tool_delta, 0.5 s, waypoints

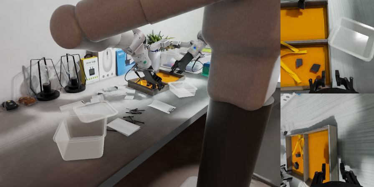R 182 326 1048, -66 74 -15, 57 62 54, 35. L 74 321 841, 40 82 40, 70 1 -72, 25. Camera 361, 0 39 92, 100 0 0

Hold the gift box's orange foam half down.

R499500504500500499499 L497500509500500500501
